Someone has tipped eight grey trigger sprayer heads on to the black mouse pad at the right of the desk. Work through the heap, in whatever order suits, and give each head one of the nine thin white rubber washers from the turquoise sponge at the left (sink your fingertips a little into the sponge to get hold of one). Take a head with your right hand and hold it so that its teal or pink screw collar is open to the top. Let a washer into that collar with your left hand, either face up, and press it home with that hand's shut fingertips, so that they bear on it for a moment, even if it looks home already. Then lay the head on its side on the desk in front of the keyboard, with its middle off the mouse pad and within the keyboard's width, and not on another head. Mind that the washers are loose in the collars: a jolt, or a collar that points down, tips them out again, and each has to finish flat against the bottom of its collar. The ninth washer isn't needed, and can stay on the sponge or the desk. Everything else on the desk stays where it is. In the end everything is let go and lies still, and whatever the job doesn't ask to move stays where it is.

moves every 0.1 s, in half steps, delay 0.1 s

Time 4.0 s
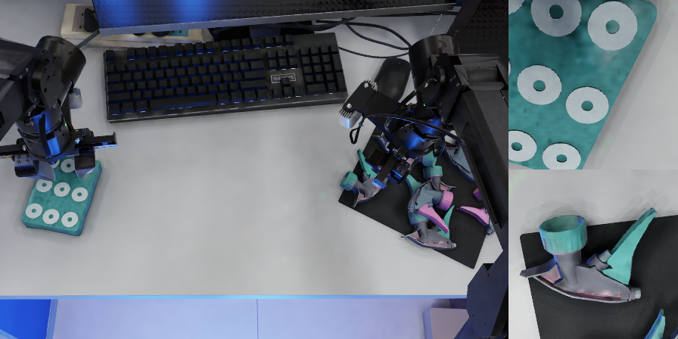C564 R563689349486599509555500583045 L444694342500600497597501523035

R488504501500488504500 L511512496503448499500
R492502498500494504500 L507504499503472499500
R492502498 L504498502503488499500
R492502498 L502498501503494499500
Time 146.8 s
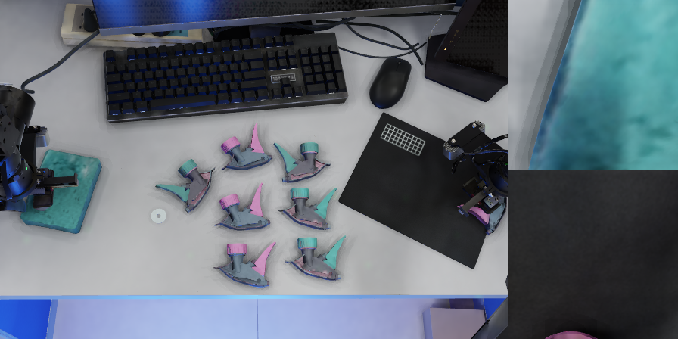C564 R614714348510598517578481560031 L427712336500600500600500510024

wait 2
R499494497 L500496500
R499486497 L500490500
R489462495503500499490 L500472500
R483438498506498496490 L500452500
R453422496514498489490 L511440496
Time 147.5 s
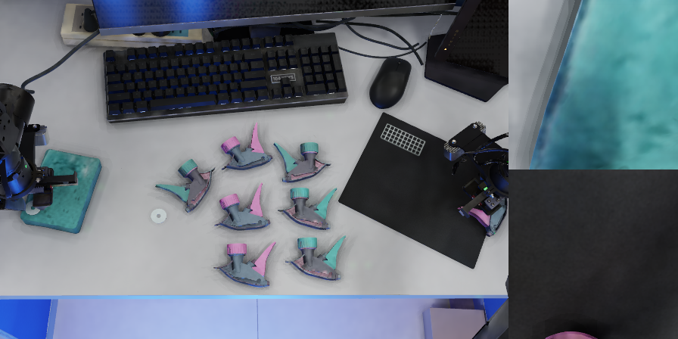C564 R613710346510598516578482560031 L427710337500600500600500510024

R422424494520498483490 L519434494
R394428493528500480490 L535442488
R384432495533502479490 L542450488
R381438496539504481490 L545454487
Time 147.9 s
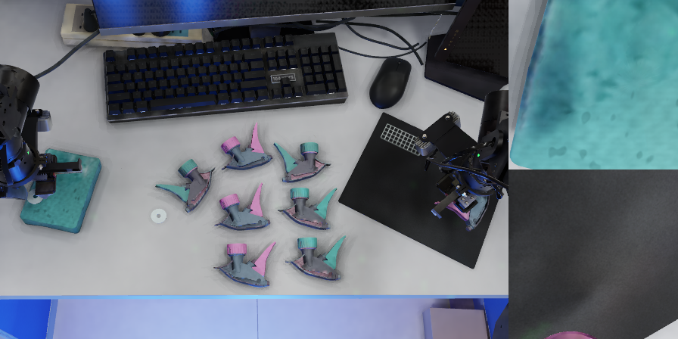C564 R596697344519594528574467559031 L432700337500600501600500510024

R381442496546506485490 L545454487
R379458495548506493490 L544452489
R374472497551508501490 L544452489
R371484498554508509490 L542454488498496499500
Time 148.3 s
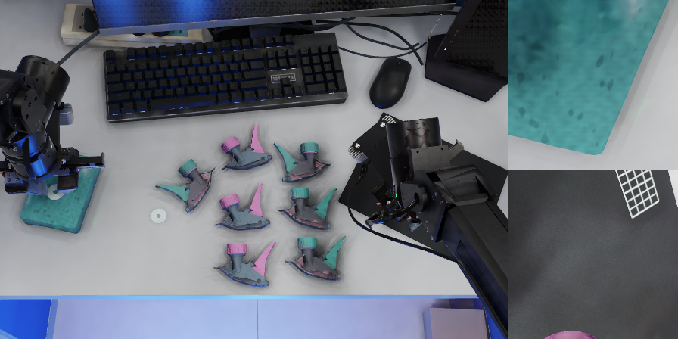C564 R570690341526582550569447550031 L441693336500600501600500509024

R369488499555508514490 L543456486
R366486500556508522490 L546458485
R364486499557508529490 L546458485
R364488499555508537490 L546460485
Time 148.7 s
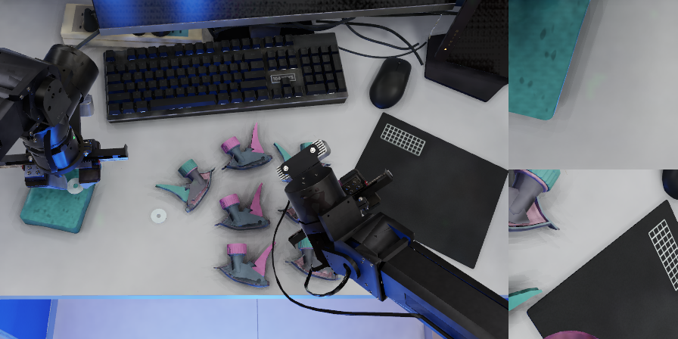C564 R543690338520565573573440533031 L450686335501600502600499510024

R362486498553508542490 L546464485
R360484497549506549490 L548474484
R360484494546504555490 L550482485
R360482494542502564490 L553488484
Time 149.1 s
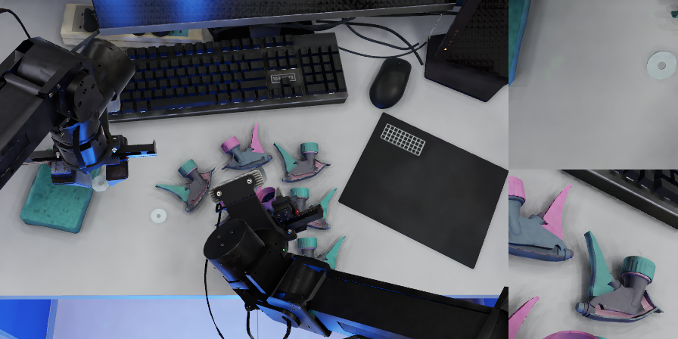C564 R516693335507546589585451518031 L460681334501600501600499510024

R358480493537502568490 L555490485
R369478494532500565490 L554490487
R380478493527500563490 L554488487
R421478496519502547490 L549490487499496502500
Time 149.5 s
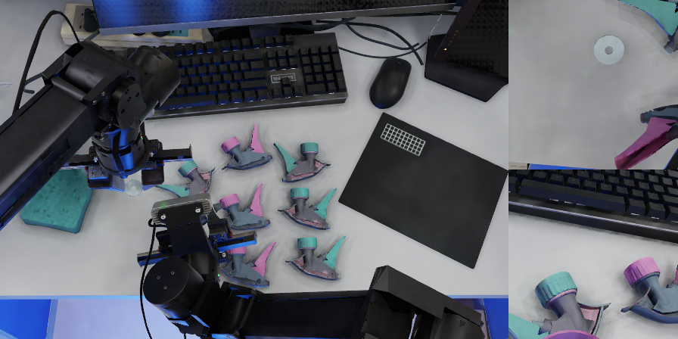C564 R489694333491527596597481514031 L472680332501600501600499510024

R453480499512502533490 L543490486
R485480504509504518490 L525490490
R495482502505504512490 L513490493
R499484502505502507490 L503492495
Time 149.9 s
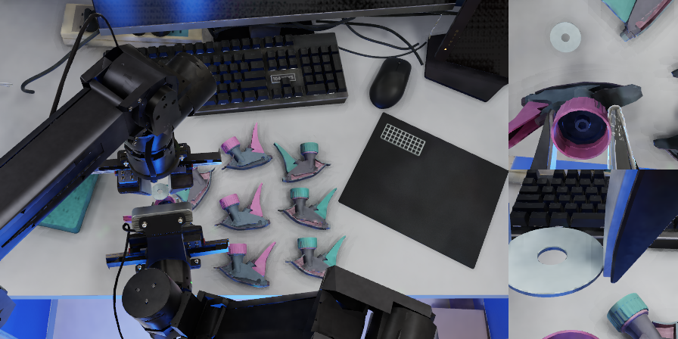C564 R480693332487520597599496514031 L480680331501600501599499511024

R499486502504502506490 L498492495
R499486502504502506490 L496492494
R499488502 L496492496
R499488502 L496492496
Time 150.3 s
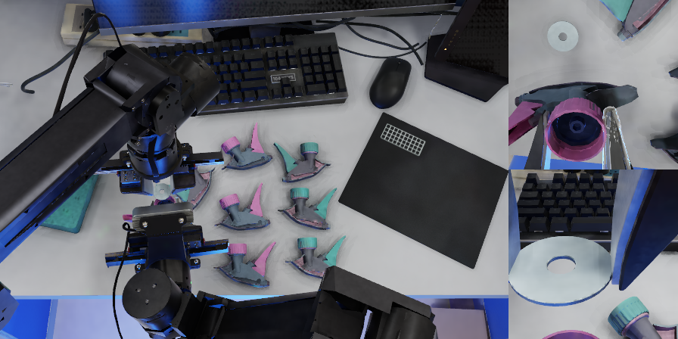C564 R480692332488519597599497513031 L480680331501600501599499511024

R499492502 L496492496
R500496500 L497492496
L499494497
L501496498
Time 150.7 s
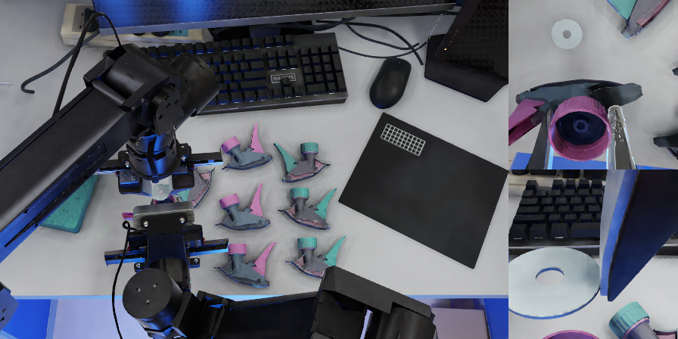C564 R480692332488518598599499513031 L480679330500600500599500512024

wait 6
L500506500
L502512501
L504526502
L506538505
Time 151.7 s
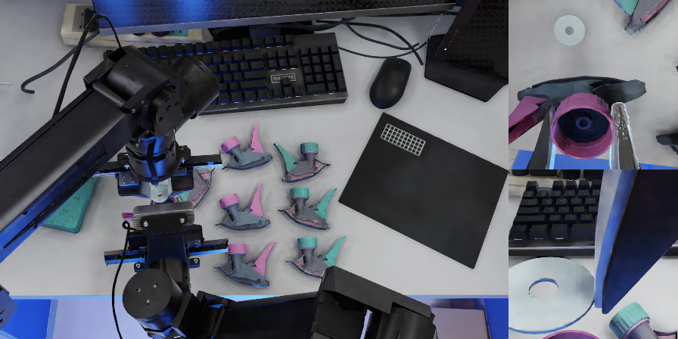C564 R480691332488518598599499513031 L480680329499600500599501512024

L506536505
L506530505
L504518504
L503510504
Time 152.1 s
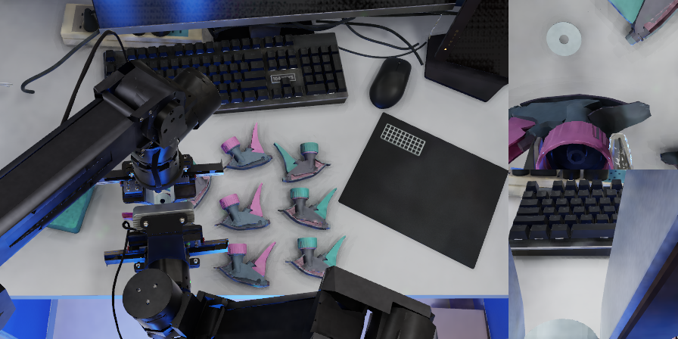C564 R480691332488518598599499513031 L480686330499600500599501512024

L502504501
hold
hold
hold
hold
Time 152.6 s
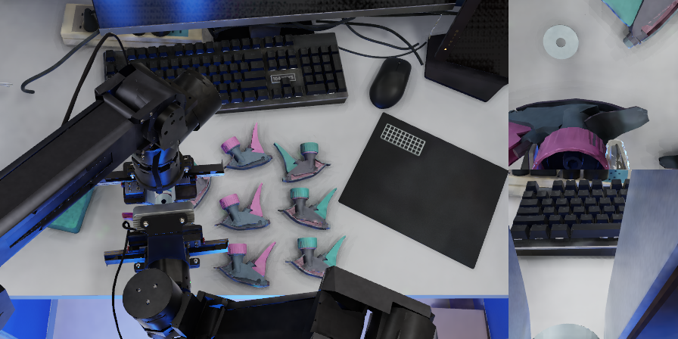C564 R480691332488518598599499513031 L480687330499600500599501512024

L500502500501500498514
L500502500500500500505
hold
hold
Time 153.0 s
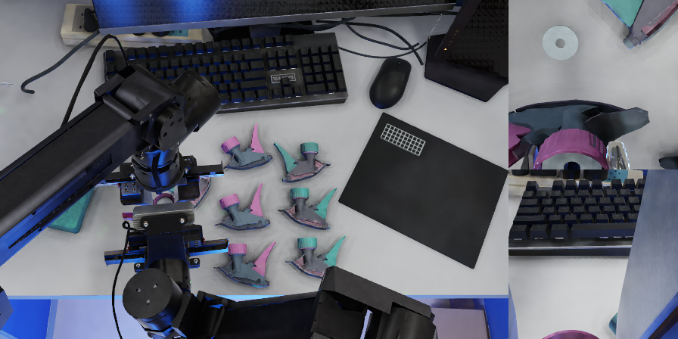C564 R480691332488518598599499513031 L481687330500600500599500512031

hold
hold
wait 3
L500500500500500500480
L500498500500500500480
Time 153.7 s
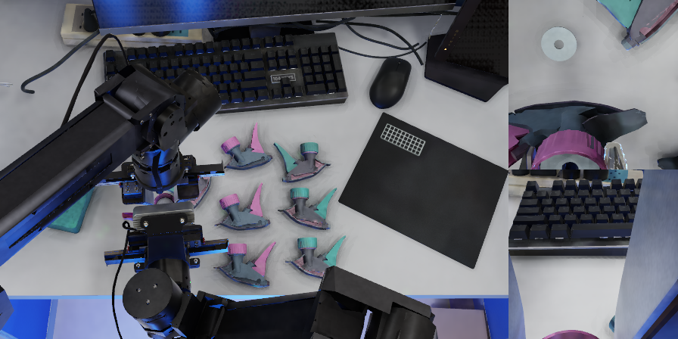C564 R480691332488518598599499513031 L481687330500600500599500512025

L500500500500500500490
L500502500
L500510500
L501518498
